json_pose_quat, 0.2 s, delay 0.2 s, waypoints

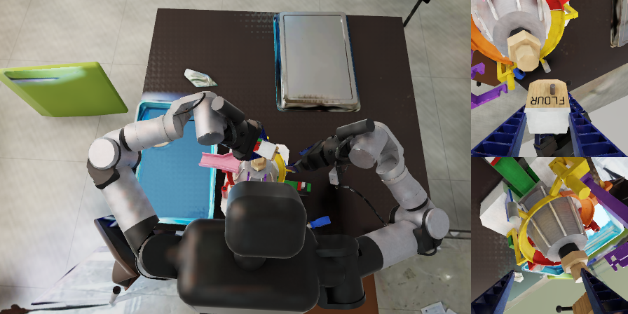R 333 -149 326, 8 50 -86, -72 63 30, 80. L 343 -37 395, 10 -50 -86, 88 -36 31, 48. Camera -47 22 1341, 35 2 -94, 4 -100 -1
{"right": {"position": [0.333, -0.149, 0.326], "rotation": [0.137, -0.369, 0.891, 0.226], "gripper": 0.080}, "left": {"position": [0.343, -0.037, 0.395], "rotation": [0.246, 0.820, 0.509, -0.092], "gripper": 0.048}}

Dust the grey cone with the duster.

{"right": {"position": [0.313, -0.156, 0.316], "rotation": [0.111, -0.419, 0.882, 0.187], "gripper": 0.082}, "left": {"position": [0.292, -0.019, 0.401], "rotation": [0.117, 0.762, 0.628, -0.110], "gripper": 0.004}}
